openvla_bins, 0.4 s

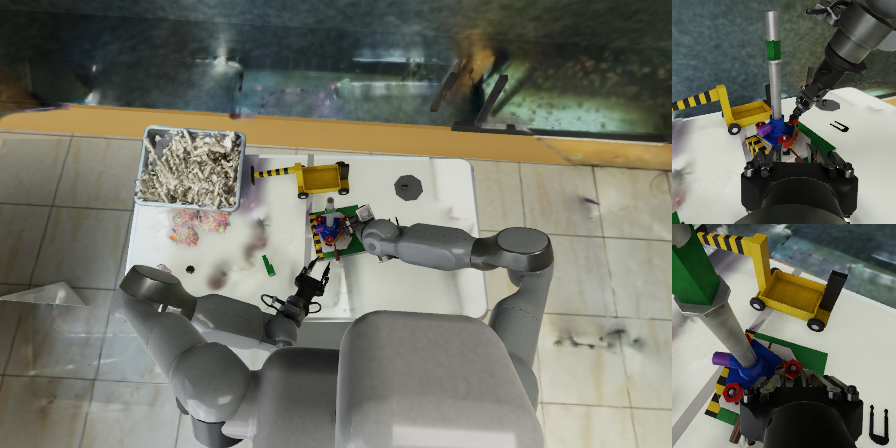R 40 -12 1370, -27 -15 95, 86 -48 17, 24. L -39 115 1272, 37 -65 67, 91 40 -12, 37. Camera 1388, 1 -31 -95

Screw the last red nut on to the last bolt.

127 128 128 128 133 143 0 128 128 128 128 128 128 107
